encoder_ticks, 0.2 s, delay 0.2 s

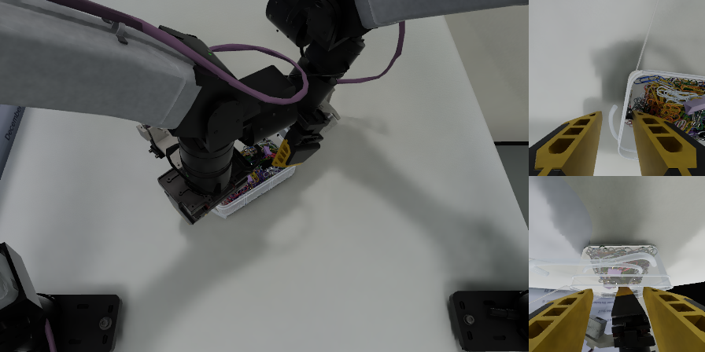R joints 40 119 81 -46 -36 97, 244 23 54, -31 50 -81, -82 -57 -4, 61. L joints -55 98 55 -51 -7 -98, 165 109 30, 5 13 -99, 68 -73 -6, 37. Camera -60 30 513, 48 -1 -88, -1 -100 0
2504,3404,2975,1521,1640,3150,61,1426,3169,2672,1468,1969,935,37

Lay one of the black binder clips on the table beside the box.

2503,3426,2963,1518,1697,3144,62,1426,3111,2666,1426,1965,934,36
